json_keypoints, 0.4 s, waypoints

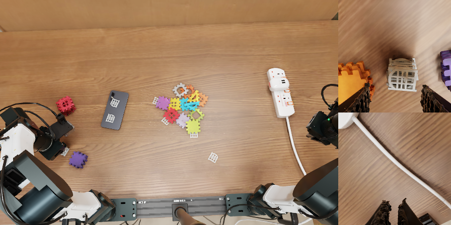R 202 -427 144, -2 1 -100, -67 -75 0, 6. L 219 434 55, 5 3 -100, -67 -74 -5, 46. Camera 33 32 908, 33 0 -94, -4 -100 -1
{"right": {"points": [203.6, -427.5, 264.0, 210.3, -417.0, 144.0, 193.3, -436.1, 144.1]}, "left": {"points": [213.7, 430.3, 174.6, 197.3, 409.4, 53.0, 241.5, 458.6, 56.6]}}

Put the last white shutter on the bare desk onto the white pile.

{"right": {"points": [203.7, -427.6, 264.0, 210.2, -417.4, 144.0, 193.6, -435.9, 144.1]}, "left": {"points": [200.2, 271.4, 187.5, 184.8, 249.2, 66.1, 226.3, 299.9, 69.3]}}
